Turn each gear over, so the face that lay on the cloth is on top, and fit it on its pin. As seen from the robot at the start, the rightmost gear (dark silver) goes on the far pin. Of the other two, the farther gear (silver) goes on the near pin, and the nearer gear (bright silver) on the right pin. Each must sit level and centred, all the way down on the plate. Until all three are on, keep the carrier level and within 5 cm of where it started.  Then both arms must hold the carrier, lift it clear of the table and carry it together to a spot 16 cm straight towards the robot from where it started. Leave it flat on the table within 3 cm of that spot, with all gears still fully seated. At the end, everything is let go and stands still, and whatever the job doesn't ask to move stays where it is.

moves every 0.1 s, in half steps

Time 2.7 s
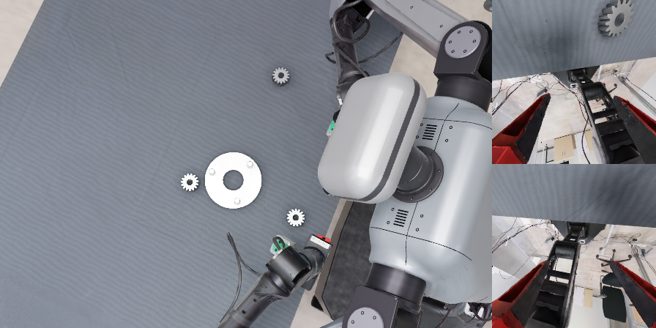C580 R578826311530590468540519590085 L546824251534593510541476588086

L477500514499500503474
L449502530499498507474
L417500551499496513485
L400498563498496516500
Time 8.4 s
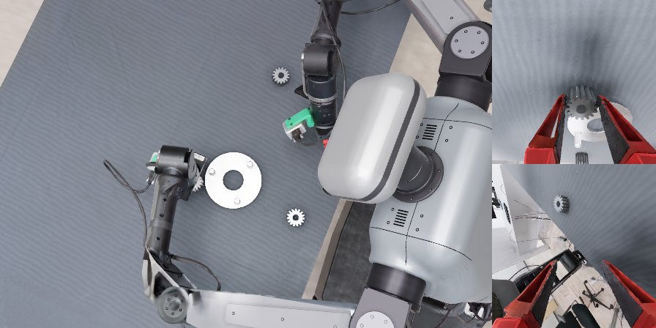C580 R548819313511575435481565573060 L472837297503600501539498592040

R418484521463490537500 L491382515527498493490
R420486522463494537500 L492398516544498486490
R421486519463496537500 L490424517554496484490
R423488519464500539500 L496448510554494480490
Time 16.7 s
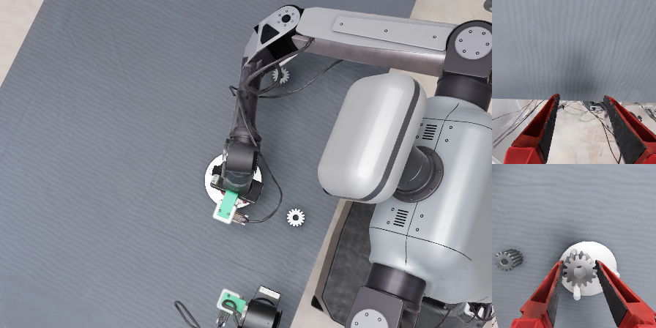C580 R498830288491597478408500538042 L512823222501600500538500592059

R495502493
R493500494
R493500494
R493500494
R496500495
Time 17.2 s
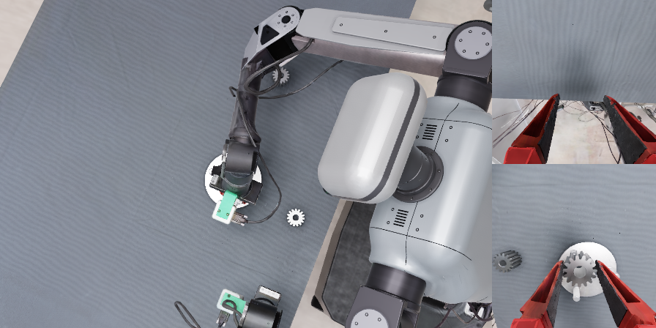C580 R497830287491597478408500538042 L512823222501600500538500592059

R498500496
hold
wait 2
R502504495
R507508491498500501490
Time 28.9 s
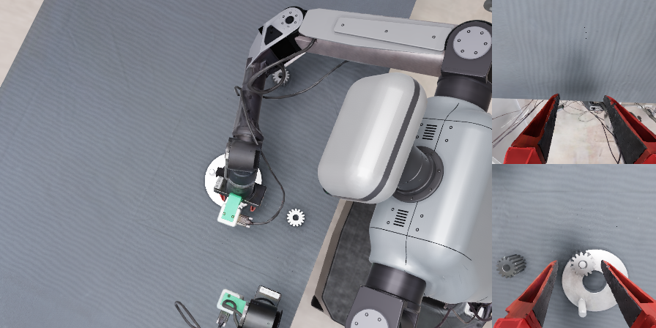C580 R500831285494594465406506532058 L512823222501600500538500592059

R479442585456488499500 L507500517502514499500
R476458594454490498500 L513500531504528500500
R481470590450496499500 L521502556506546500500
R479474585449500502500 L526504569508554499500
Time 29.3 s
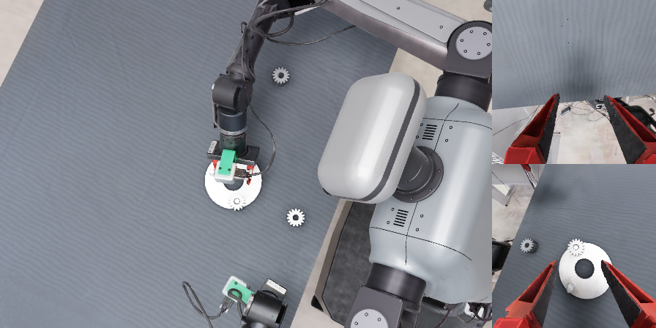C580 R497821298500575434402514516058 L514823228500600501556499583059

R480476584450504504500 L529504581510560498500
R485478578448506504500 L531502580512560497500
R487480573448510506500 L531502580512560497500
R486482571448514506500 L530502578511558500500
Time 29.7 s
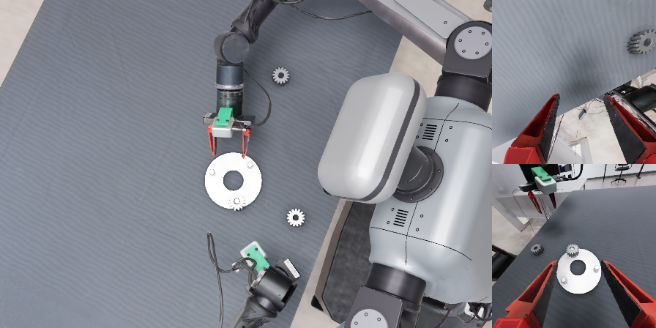C580 R494814310496544410401513511058 L519824241503600507584494553059

R488482570450516510500 L530502578512558502500
R487482568451518512500 L530502578513558501500
R490480569453522513500 L529504577512556504500
R490478569454524515500 L530504578512556504500
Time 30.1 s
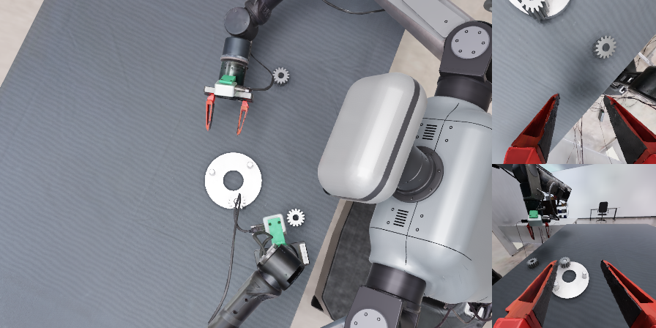C580 R491808322481508402402505519058 L525824255506599514598491515059

R492478570456526518500 L532504578511556506500
R491480568457528518500 L532502578514554507500
R493484557465522514500 L532504578515554509500
R495488545472518511500 L532506578515554509500
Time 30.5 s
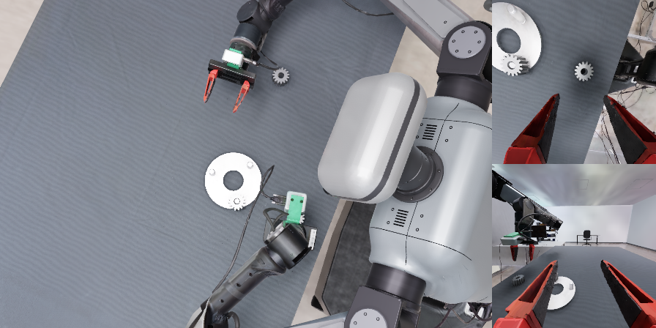C580 R489803335466478408406500535058 L529825269509597521597496476059

R497492525485510506500 L526522558509538507500
R502500506494502500500 L520538539506524504500
L513530516501510502500
L510514502
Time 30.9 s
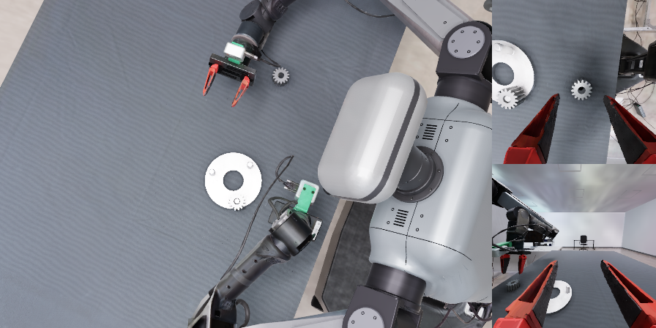C580 R489803337464474411407500537058 L533830275511596524592498462059

L504502500
L501502502
hold
hold
hold
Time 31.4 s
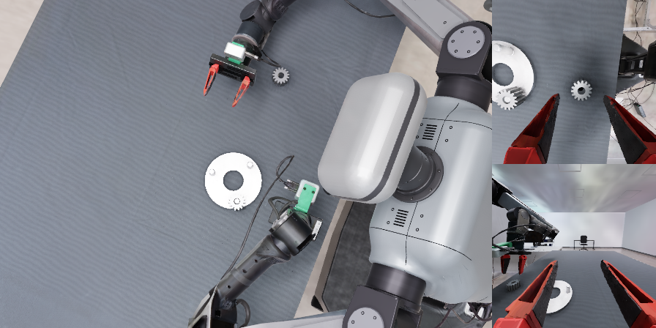C580 R489803337464474411407500537058 L533830276511596524592499462059

L503520501500500500500
L507538501
L512550497
L513552495
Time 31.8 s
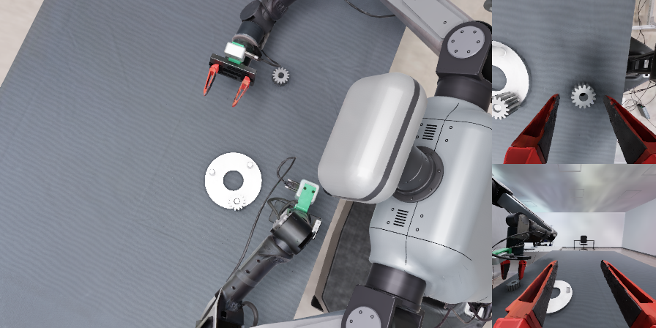C580 R489803337464474411407500537058 L533836277510596525592500461059

L510546494
L508540492
L504528494
L503518497
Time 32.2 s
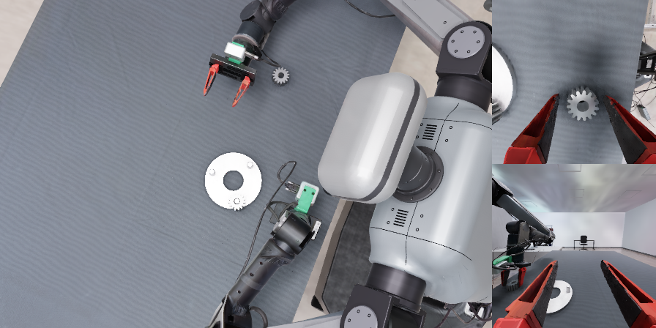C580 R489803337464474411407500537058 L534842276511596524592499461059

L503508497
L501504497
hold
hold
hold
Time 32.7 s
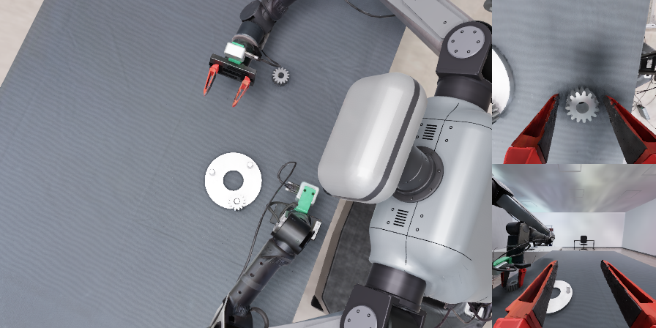C580 R489803337464474411407500537058 L534843276511596524592499461059

L501502497500500500460
L501502497500500500460
L502500499500500500460
L502500499500500500460
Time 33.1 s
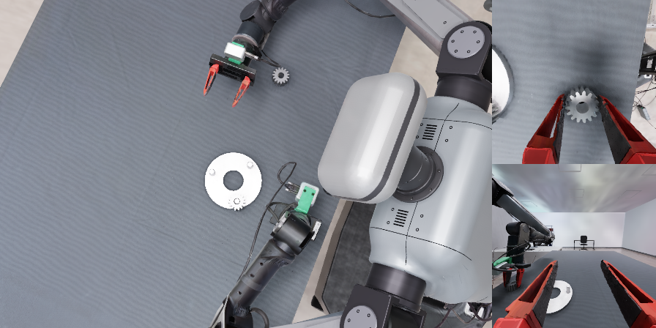C580 R489803337464474411407500537058 L534843276511596524592499461042

L502500499500500500460
L502500499500500500460
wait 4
L500472500
L500444500
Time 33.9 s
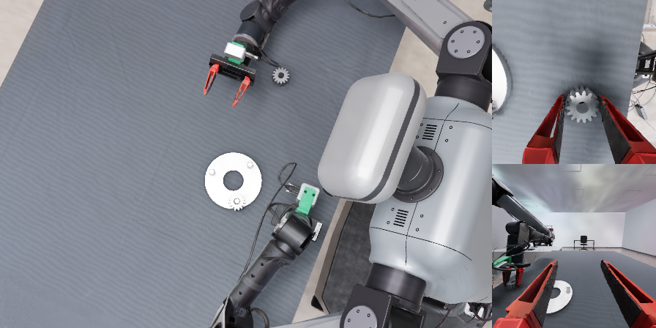C580 R489803337464474411407500537058 L535841275512597522593497462042

L487408512505498496490
L471388523508494492490
L444406538514484481490
L422432547518474471490
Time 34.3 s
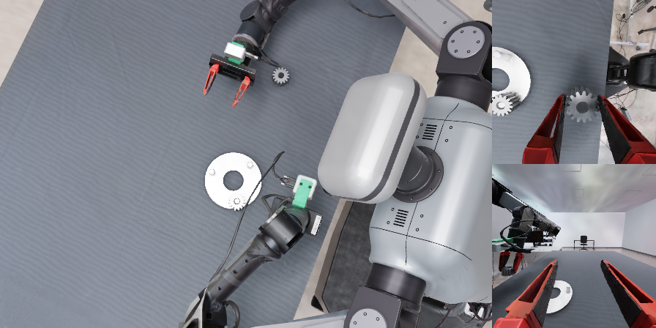C580 R489803337464474411407500537058 L534825280526592529593484468042

L402458540515464463490
L400468535513462462490
L407474536513462462490
L414474538514464462490
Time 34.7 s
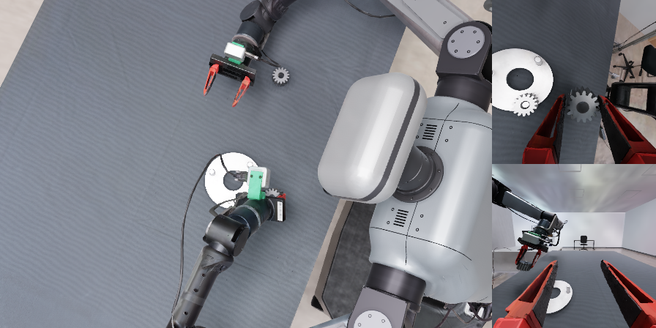C580 R489803337464474411407500537058 L519819287543579545590458487042

L419472540516464459490
L419472540515464457490
R490500491500504500500 L420472542515464457490
R480500482500506500500 L422472543515464457490
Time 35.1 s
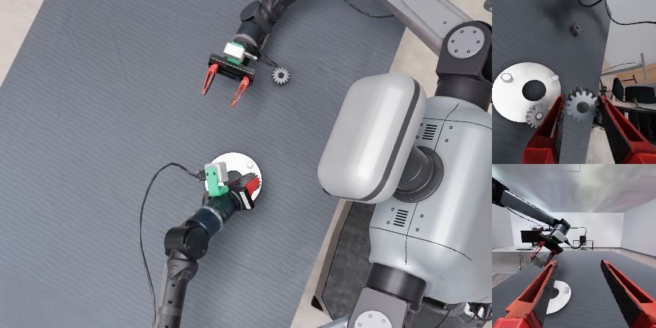C580 R488803337462474411408500539058 L505814295552558563574433500042

R476500473499506498500 L424472542514466455490
R474498469500506500500 L427474543514468455490
R477498471500504500500 L428474545515466457490
R477498471500504500500 L433472547516468455490
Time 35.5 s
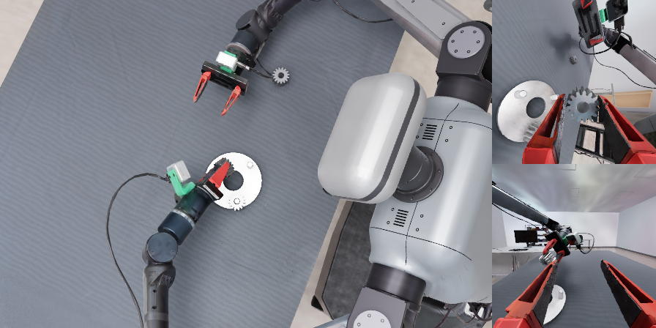C580 R483803332458474413410500543058 L490809302550534580548413507042

R475496471500506500500 L434472545516468455490
R475496471500506500500 L433472547514468455490
R475496471500506500500 L435472546514470455490
R474496469498506501500 L436470548516470455490
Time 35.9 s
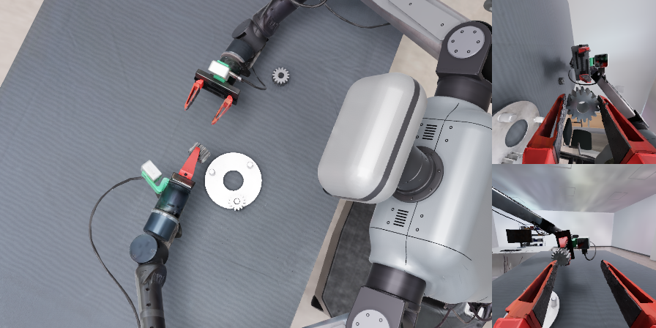C580 R478803327453474415412500548058 L476805310536511592517402505042

R476496469498504501500 L446474542514476462490
R474496469499504498500 L460478534512482471490
R483496481 L481484523507492484490
R495496493 L497488514504498494490
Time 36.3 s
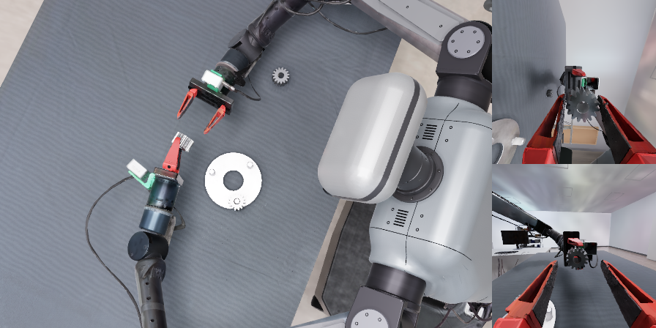C580 R474803323451474417414501550058 L469803314526501597499400501042

L501488508
L500488506
L500486506
L500486506
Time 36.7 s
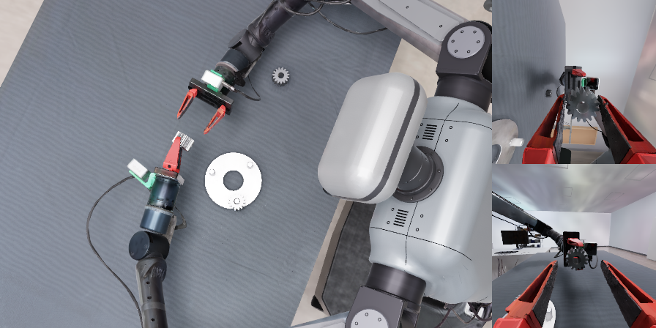C580 R474803323451474417414501550058 L469803315526500597499400501042

L500486504
L500490504
L501494502
L503496501
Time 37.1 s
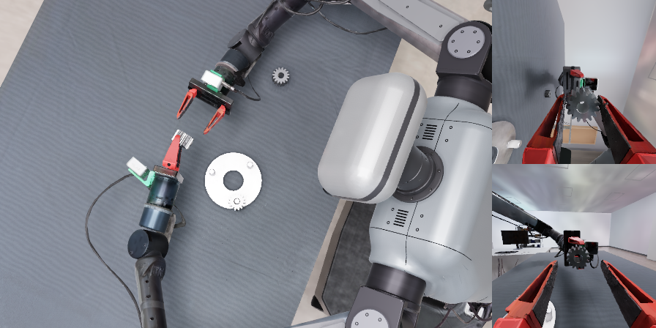C580 R474803323451474417413501550058 L469802315526500596499400500042

hold
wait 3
R493500488
R486498476
R480496467503498501500
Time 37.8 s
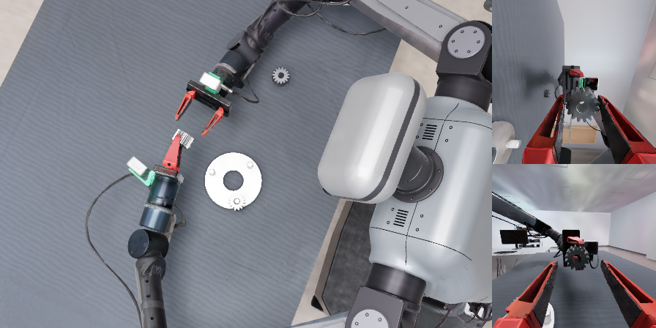C580 R473803321451474417414501550058 L469802315527499596499400500042

R480494463
R483494468
R487496473
R491496482
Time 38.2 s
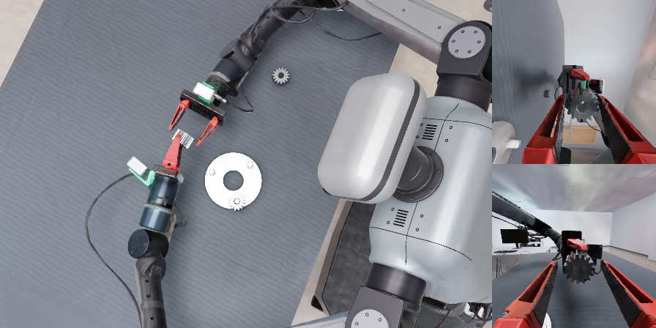C580 R470802315452475416413500550059 L469801315527499596499400500042

R493498488
R495500493
R496500495
hold
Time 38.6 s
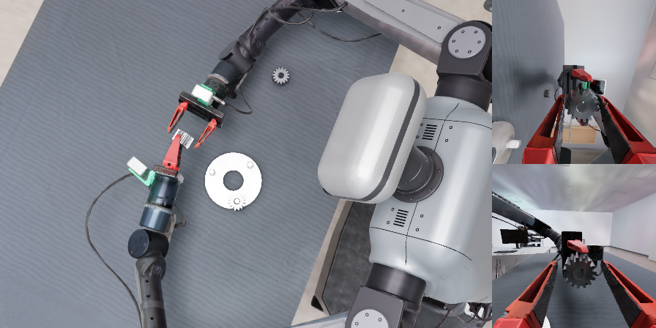C580 R470801314452475416413500549059 L469801315527499596499400500042

hold
R497502499500500500460
R497502499500500500460
R499502498500500500460
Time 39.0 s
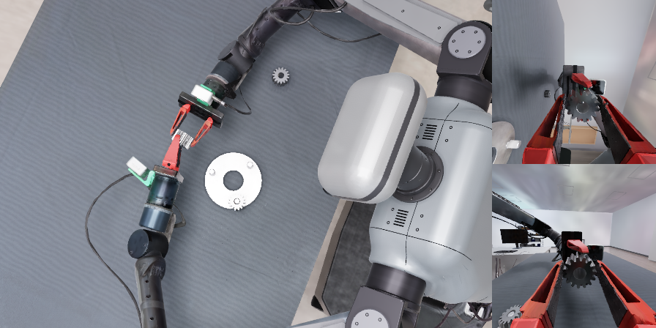C580 R469801314452475416413500549042 L469801315526500596499400500042

R500502500499500498460
R500500500499500498460
R500500500500500500460
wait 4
L500500500500502500519
L500500500500502500519
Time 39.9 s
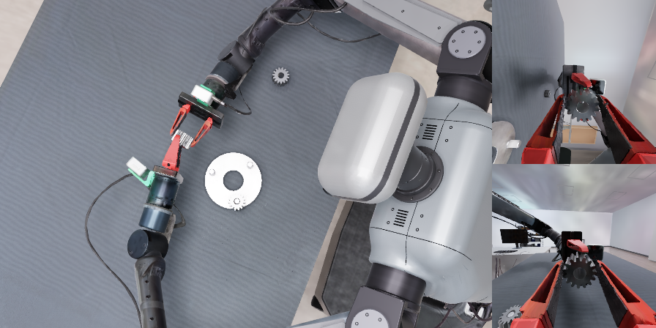C580 R469802314452475416413500550042 L469801315527499596499400499050

L500500500500500500516
R502496499 L498506501
R502496499 L498508501
R502496499 L498506501
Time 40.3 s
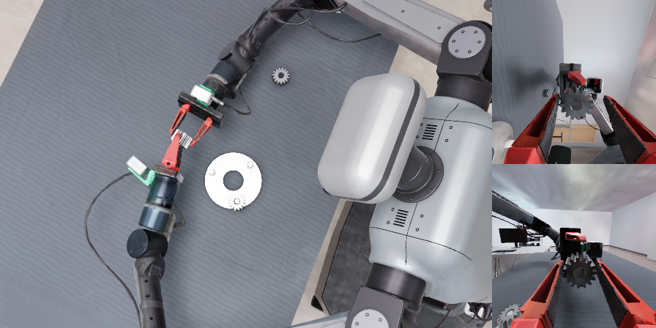C580 R469802314451476416413500550042 L470800315527499596499400499059

L498504501
R519504514507494495490 L489504479503498507500
R537508528514488492490 L481504458507498517500
R546518527531478487490 L481504449515496531500
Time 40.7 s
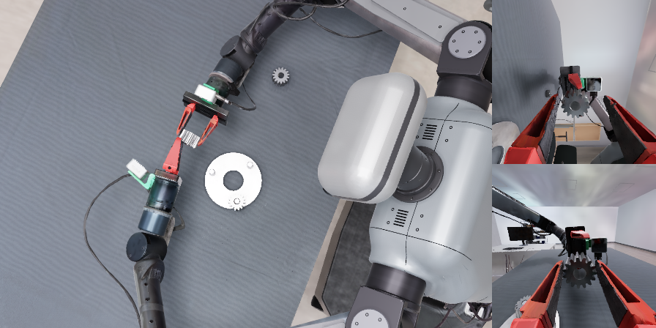C580 R474804316457484411410503543042 L469800312528497596509401494059

R544528518544472480490 L480506447520494544500
R540520507549470482490 L492508456523494545500
R537514500549472482490 L499510461523494545500
R532514500551478483490 L503510464523496545500
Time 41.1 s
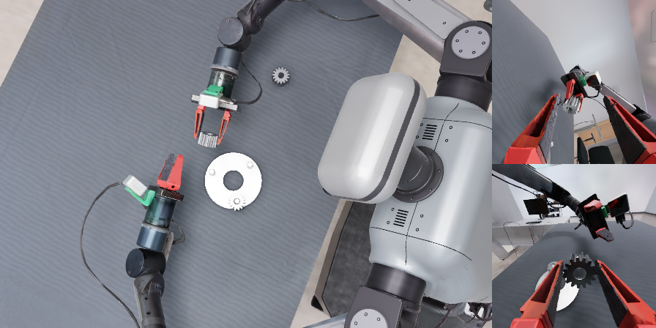C580 R484811316477521405404509525042 L468800305527489596542412478059

R532514500552482485490 L501510465523496545500
R532512500555486486490 L499510466523494545500
R532514498556488488490 L500508468523494545500
R531512496557492492490 L501508467523494545500
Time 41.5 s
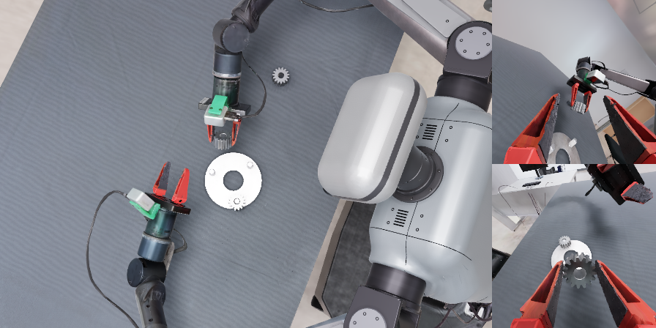C580 R492817317492559420403515521042 L468801299529482594570437466059

R531512491558496493490 L501508467523496545500
R534510484557500496490 L501508467524496547500
R535512481555502497490 L500508468522494547500
R537516480555506501490 L503508471521496545500
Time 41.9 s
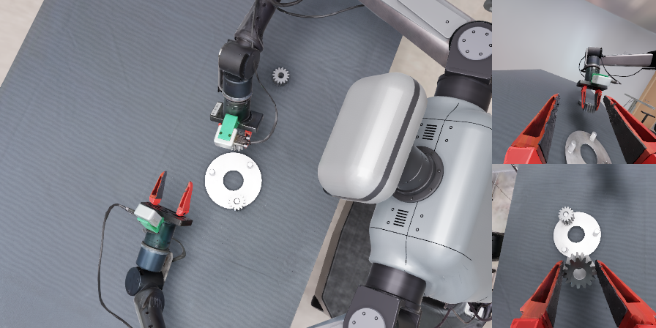C580 R499821318495588453406512532042 L469801293533476591587470461059

R537518480554510504490 L505508470524496547500
R533528465539506506490 L503508475520496539500
R528542452523502503490 L502508480515498531500
R518540456509500501490 L502504490507500517500
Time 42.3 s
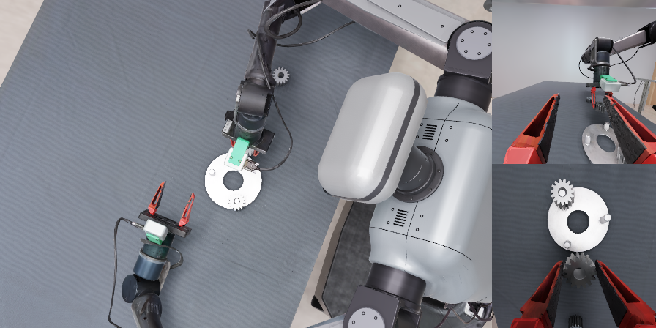C580 R505828314491597478408501539042 L469802288537473589592498461059

R512528465 L501502497
R499512481
R496508491
R497504493
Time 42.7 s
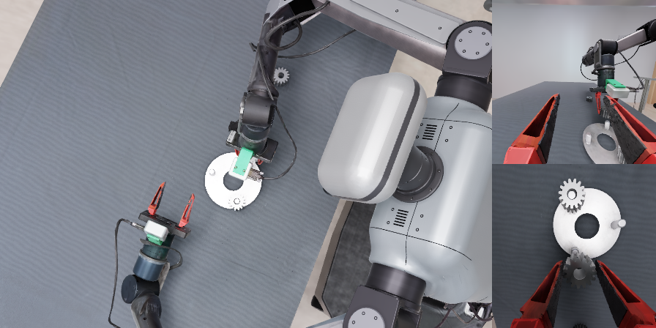C580 R506831311492597478408501538042 L469803288537474589592499461059

R496502495
R496500495
R496500495
R496500495
R498500496
R498500496
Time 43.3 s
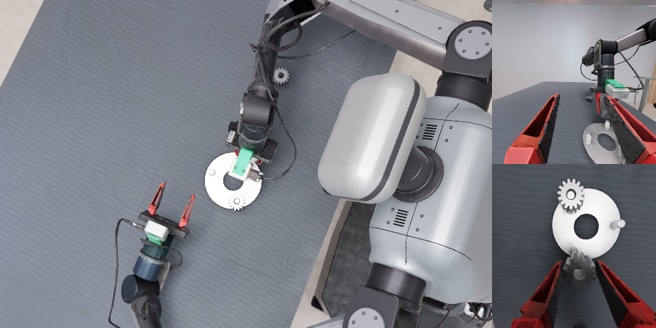C580 R506831311491597478408500539042 L469803288537474589592500461059

hold
hold
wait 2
R501504491
R502510484
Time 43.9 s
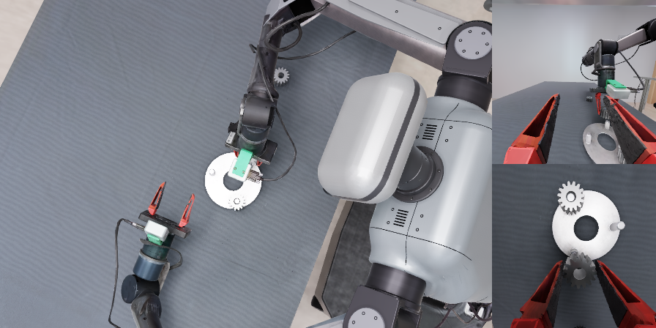C580 R506831309491597477408500539042 L469803288537474589592500461059

R504512479498500501490
R506512482
R504512490
R500510496
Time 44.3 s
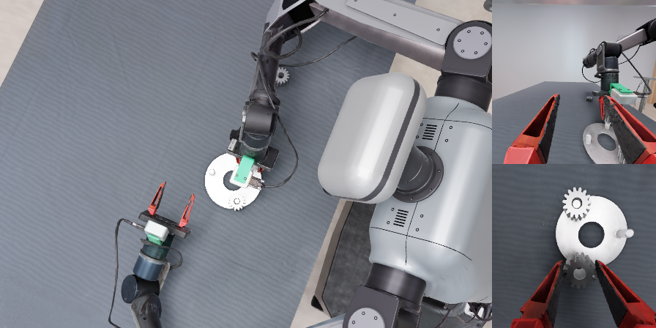C580 R506833306490597476408500539042 L469803288537474589592500461059

R500510500
R501510502
R503510501
R502510499
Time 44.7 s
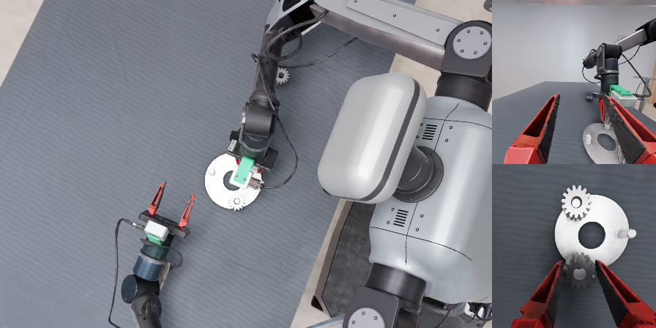C580 R506835306490597476408500539042 L469803288537474589592500461059

R500510500
R502514499
R502512499
R502512499
R502512499
R502512499
R502512499
R502512499
R502512499
R502512499
R505514502
R510516504
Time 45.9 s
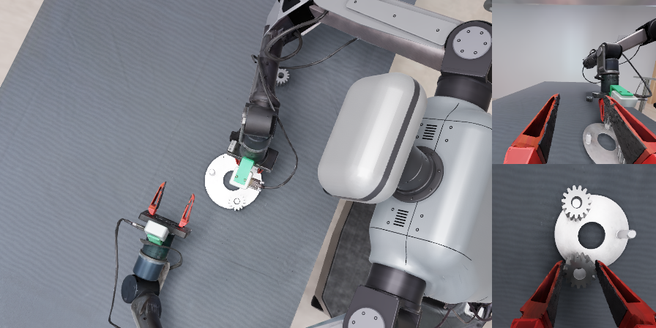C580 R506835306490597477408499538042 L469803288537474589592500461059

R510516504
R510514502
R510514502
R510514502
R510514502
R510514502
R510514502
R510514502
R510514502
R510514502
R503500503
R499484503
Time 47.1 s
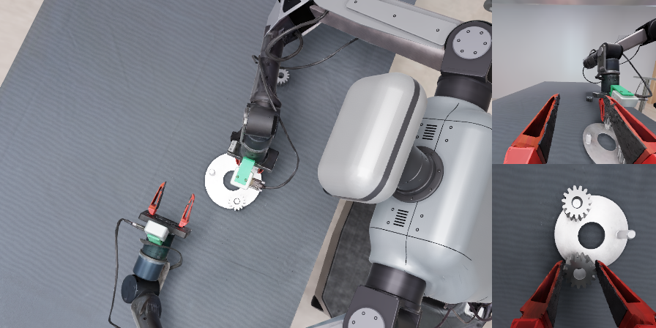C580 R507834306490597477408499538042 L469803288537474589592500461059

R500474515
R499466529
R493462542
R494462544503502497490
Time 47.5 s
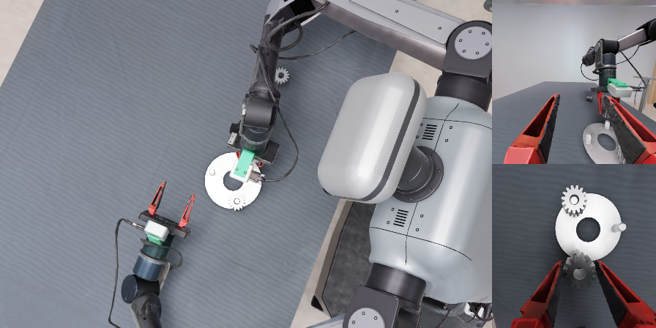C580 R507829310491597477408501539042 L469803288537474589592500461059

R495474530
R495486515
R502504499
R503514492
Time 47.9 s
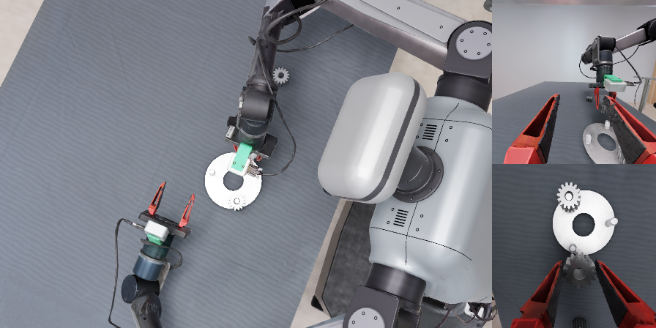C580 R506827312491597477408501539042 L469803288537474589592500461059

R504520490
R505520487
R504514488
R501510491
